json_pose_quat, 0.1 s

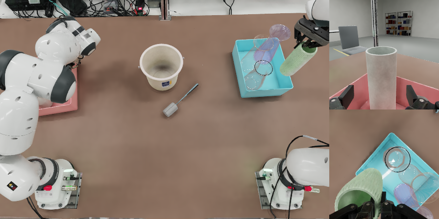R 486 -555 338, 2 2 -100, 70 71 2, 9. L 437 613 156, -64 74 -20, 76 65 0, 86. Camera -62 -14 1057, 35 2 -94, 0 -100 -2
{"right": {"position": [0.486, -0.555, 0.338], "rotation": [0.004, 0.381, 0.924, 0.010], "gripper": 0.009}, "left": {"position": [0.437, 0.613, 0.156], "rotation": [0.575, -0.325, -0.704, -0.262], "gripper": 0.086}}

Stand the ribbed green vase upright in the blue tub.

{"right": {"position": [0.488, -0.554, 0.299], "rotation": [0.000, 0.385, 0.923, 0.013], "gripper": 0.000}}
